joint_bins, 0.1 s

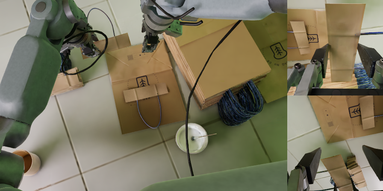R joints 33 76 -104 75 -106 31 23, 537 -18 245, 9 21 -97, -99 15 -6, 65. L joints 25 -66 8 -73 -144 -30 -78, 555 122 211, 13 -25 -96, 99 12 10, 44. Camera 109 51 1201, 26 -4 -96, -16 -99 0

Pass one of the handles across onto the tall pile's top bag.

128 132 125 120 120 119 138 165 126 124 130 130 129 126 128 82
